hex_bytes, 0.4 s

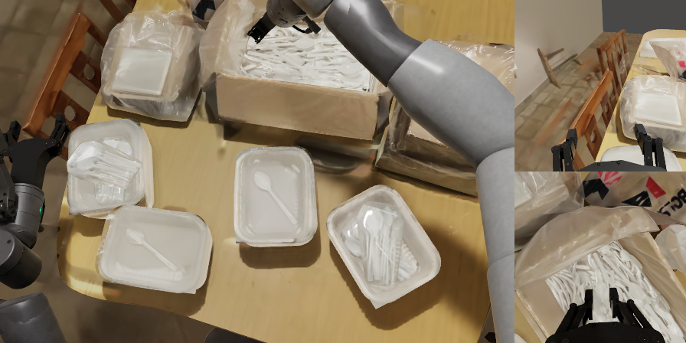R -55 719 525, -30 87 39, 64 -12 76, 20. L -437 692 333, -13 26 96, 99 0 14, 72. Camera 916, -8 94 32, 100 9 0

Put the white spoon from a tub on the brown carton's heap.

85A6096D1848816804B5086977E7F8800800800000
